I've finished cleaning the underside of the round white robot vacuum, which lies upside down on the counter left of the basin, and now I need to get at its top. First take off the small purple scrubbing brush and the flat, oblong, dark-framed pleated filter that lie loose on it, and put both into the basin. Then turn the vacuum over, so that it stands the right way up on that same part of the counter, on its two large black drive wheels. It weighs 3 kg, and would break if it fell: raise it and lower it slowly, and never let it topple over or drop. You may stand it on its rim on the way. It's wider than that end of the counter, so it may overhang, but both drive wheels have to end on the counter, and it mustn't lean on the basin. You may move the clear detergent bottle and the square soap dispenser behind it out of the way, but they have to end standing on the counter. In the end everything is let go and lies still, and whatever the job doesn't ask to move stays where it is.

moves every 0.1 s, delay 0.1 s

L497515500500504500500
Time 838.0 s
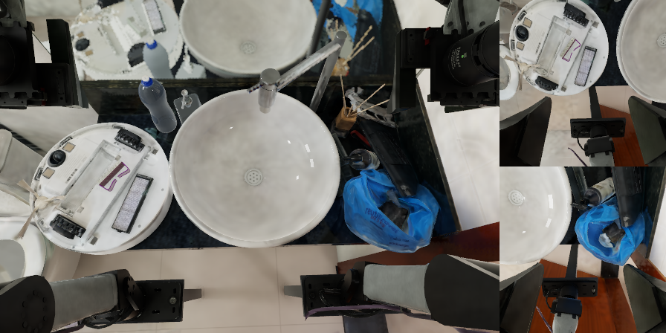C568 R565603317499591542600499503087 L426598313499586551600499503087

L493529500500508500500
L494531499501510500500
L493526501505512500495
L494524504509515500495
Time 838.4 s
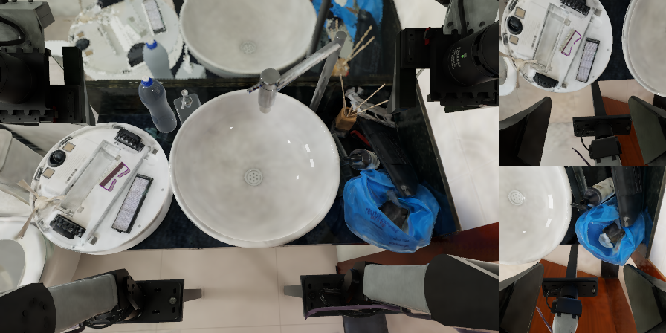C568 R565603317499591542600499503087 L424610312502590544600499499087

L494526504509515500500
L494529505508516500500
L494529508508517500500
L494528508508517500500
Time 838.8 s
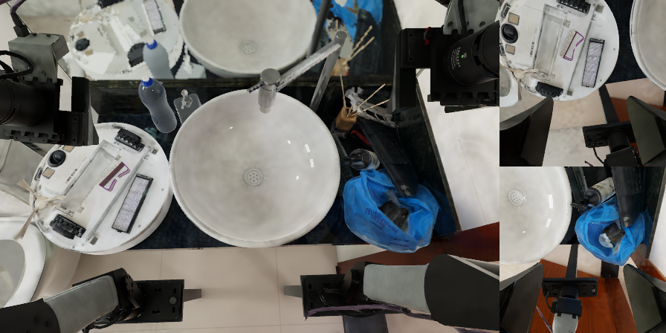C568 R565603317499591542600499503087 L421623311507589544599498488083

L493529507509517499494
L493530507509518499494
L494529506508517500500
L495529507508518500500
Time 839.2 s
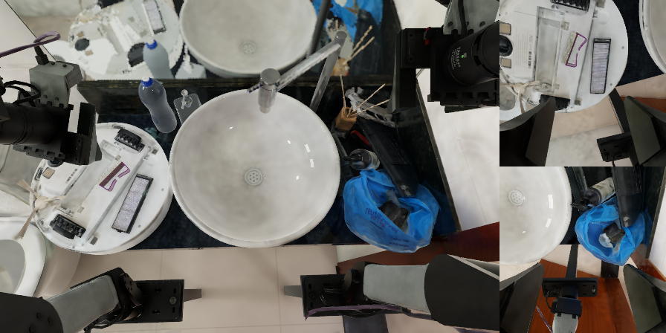C568 R565603317499591542600499503087 L418636311514589544597497476078

L494532508508518499500
L493535507506517499500
L493538507505517498495
L495538507505517498495
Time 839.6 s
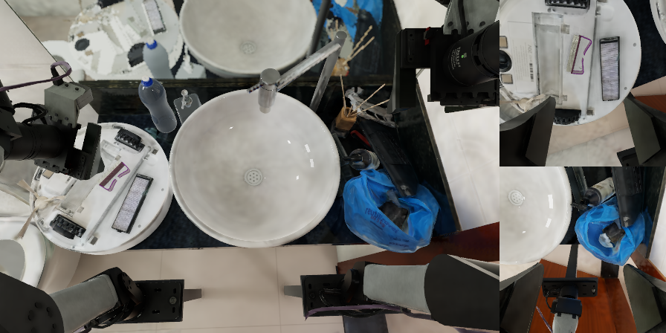C568 R565603317499591542600499503087 L415648311519588544593498462077

L495535506505516498500
L498524506505513498500
L498519505505511498500
L499516505505510498500
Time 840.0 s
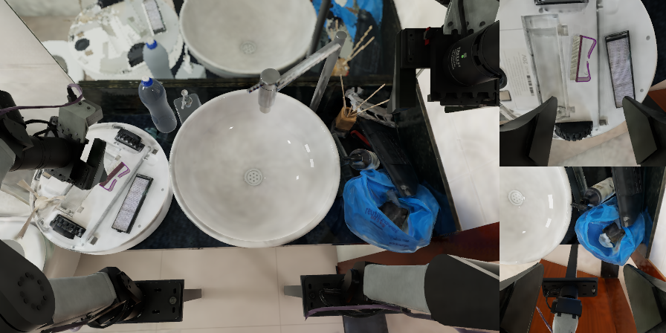C568 R565603317499591542600499503087 L413659311525587542587499452074

L500518502504509497500
L502517501502508496500
L502514500502507496500
L503511501502506496500
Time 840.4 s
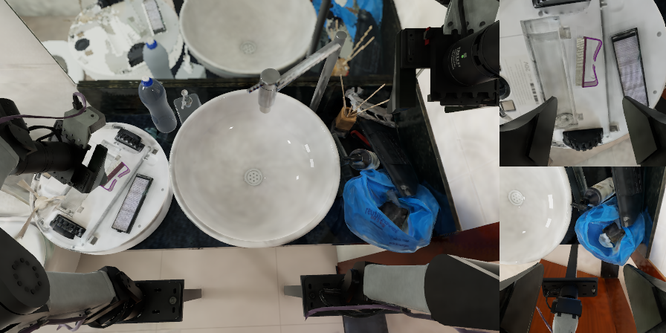C568 R565603317499591542600499503087 L411664312527587542584500446074

L504510499502505496500
L505511499501505496500
L505511498501505495500
L504510498501504495500
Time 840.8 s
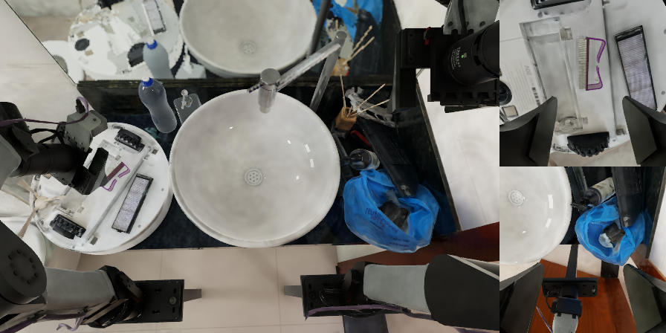C568 R565603317499591542600499503087 L410667313528587542582502442074

L505507498501503495500
L506504498501503495500
L507502498501502495500
L508502497500502495500
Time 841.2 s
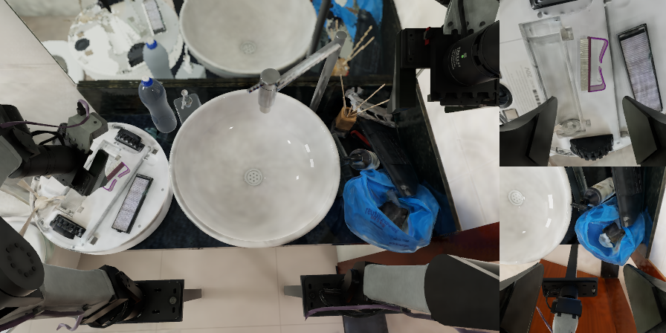C568 R565603317499591542600499503087 L409668313528586542581502441074

L508502497500502495500
L508502496500502495500
L507502496499501495500
L505502496499501496500
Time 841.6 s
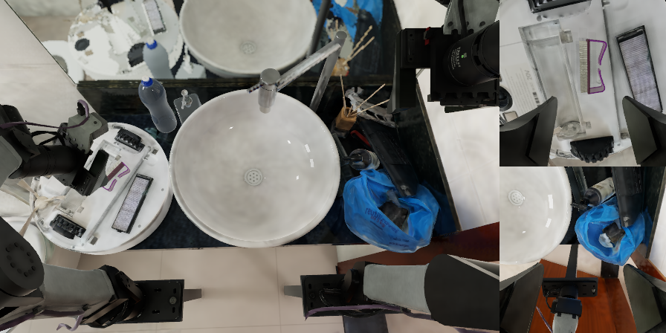C568 R565603317499591542600499503087 L410668313530585543580502441074

L504501497
L503500497
L503500497
L502500497
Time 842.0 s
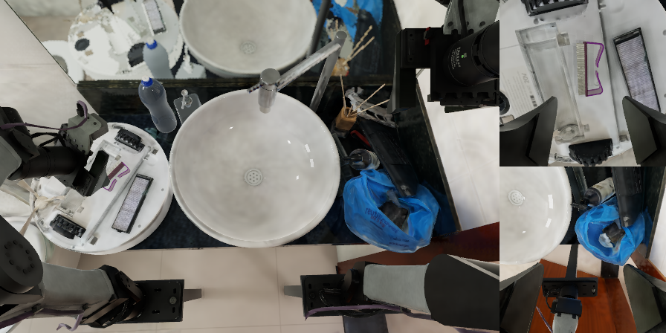C568 R565603317500591542600499503087 L411669313532585543580500440074

L501500498
hold
hold
hold
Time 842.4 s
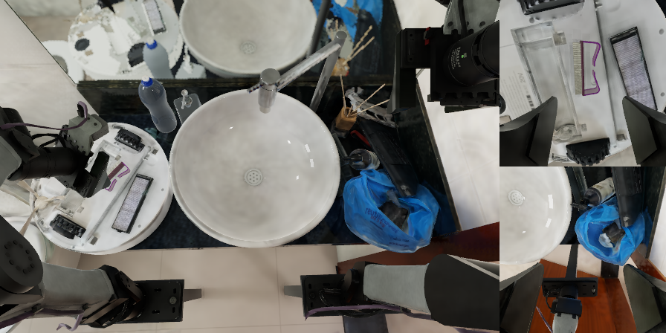C568 R565603317500591542600499503087 L411669312533585542580499440074

hold
L501513505
L502527509
L503537511
L502538514502499502500
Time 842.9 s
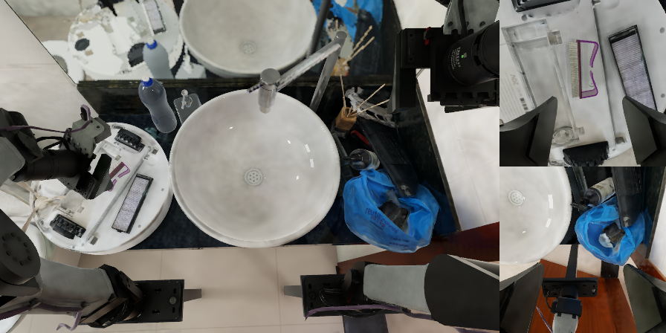C568 R565603317499591542600499503087 L412676311535585539580495440074

L500529518504498503500
L498523519505498504500
L496516518505498504500
L496513515505498504500
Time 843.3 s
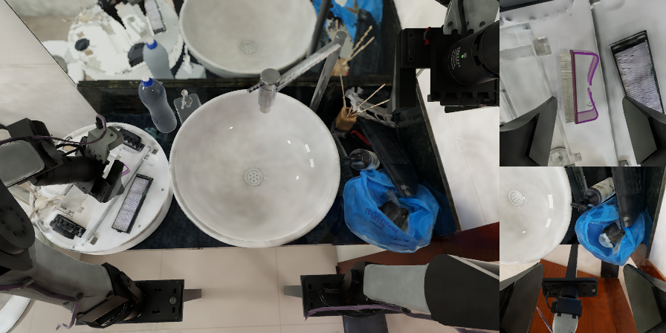C568 R565603317499591542600499503087 L414684313536585538580494440074

L497507512504498504460
L498505509503499503460
L499504506501499503460
L499504504500499502465
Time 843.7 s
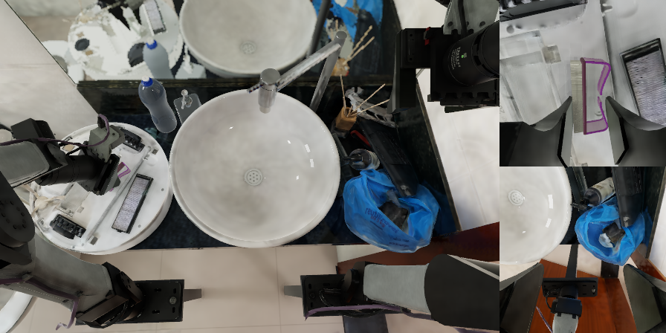C568 R565603317499591542600499503087 L413686315534584542580497440034

L500504503500499502468
L500504503500499502469
L500504502500499502470
L499504501500499502470
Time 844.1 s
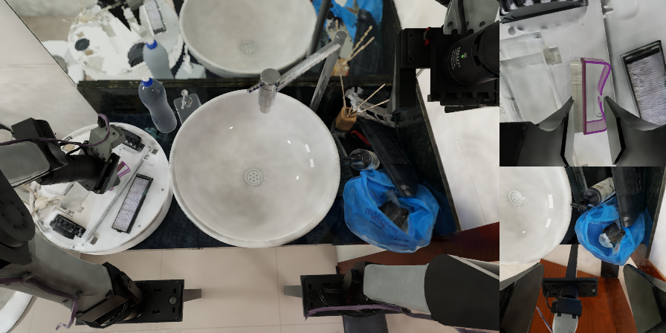C568 R565603317499591542600499503087 L413686316534584542580498441031

L499495500
L499486500
L500472499
L501457500
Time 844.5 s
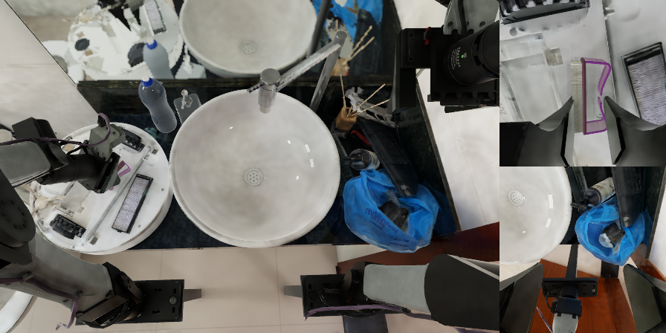C568 R565603317499591542600499503087 L414686316534584542581497441031

L505445500
L508439502502500503490
L507454499
L504471497
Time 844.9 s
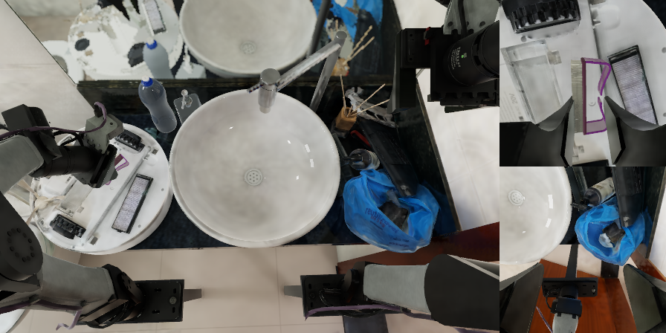C568 R565603317500591542600499503087 L417674316533584542580499440031

L499484496
L497487499
L495486502501499502490
L495485503502499503490
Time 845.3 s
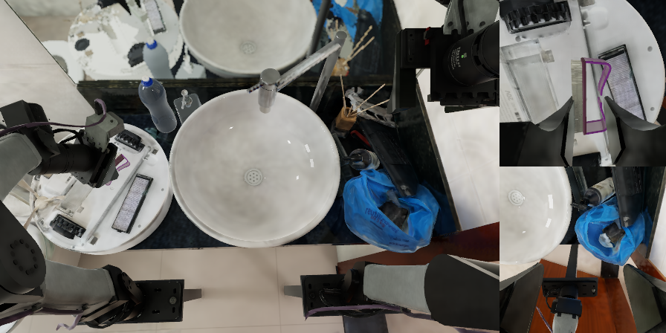C568 R565603317500591542600499503087 L418672315534585540580496440031

L495486504503499503490
L496489503503499502490
L497494502
L498498501
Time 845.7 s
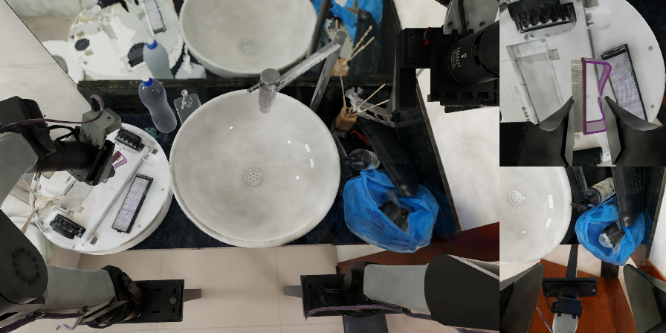C568 R565603317500591542600499503087 L417668315532585542580499441031

hold
hold
L513496497500498500490
L527491492500497500490
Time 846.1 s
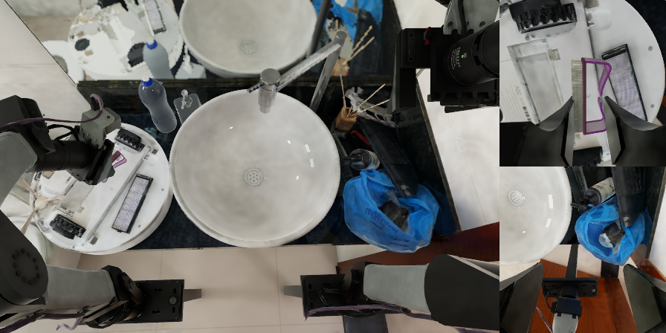C568 R565603317500591542600499503087 L417668315532585542581499441031

L535489489500496500490
L541493484499495499490
L540499482497492499490
L539502481496491498490
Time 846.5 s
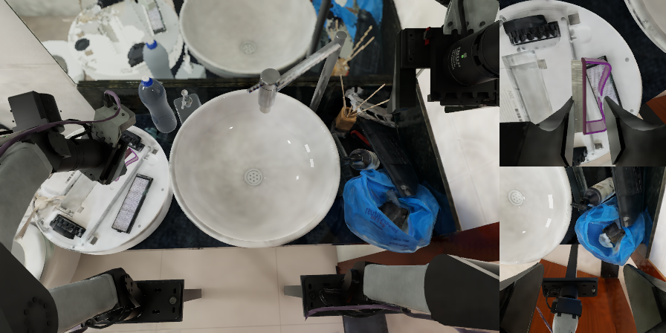C568 R565603317500591542600499503087 L428662313531584544581501441031

L538503484497491499490
L538505487498490499490
L537507489499490500490
L536508493500489500490
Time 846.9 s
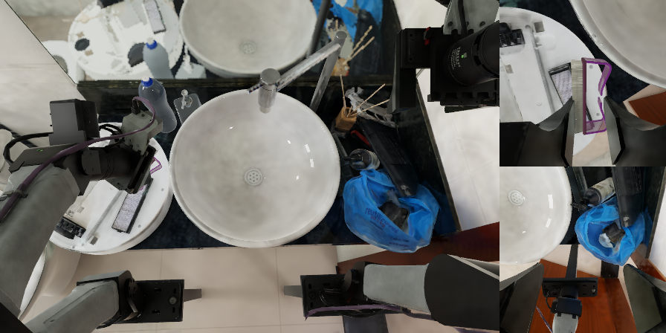C568 R565603317500591542600499503087 L443660308530585542583499444031

L536509496501488500490
L533510499502488500490
L533514501502488500490
L533516504503488501490
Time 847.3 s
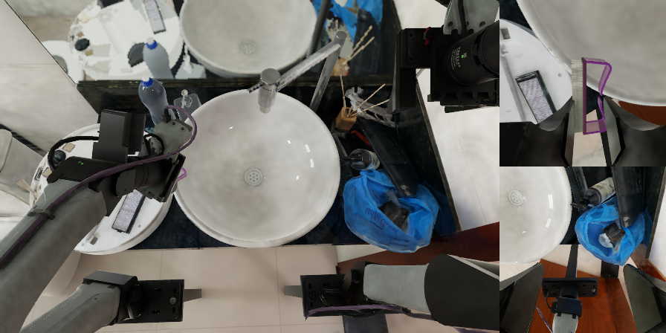C568 R565603317500591542600499503087 L457662304528586542585497447031

L530516506504489501490
L530523507503489500490
L529528508503489500490
L526527509503490500490
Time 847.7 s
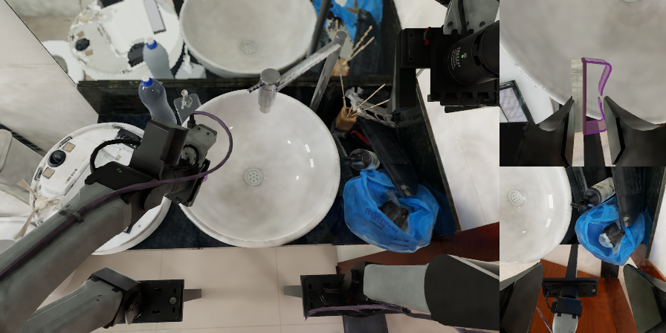C568 R565603317500591542600499503087 L468665303526586543587498451031

L528527511504491500490
L531527512505491500490
L528525511504493500490
L530524512505493499490
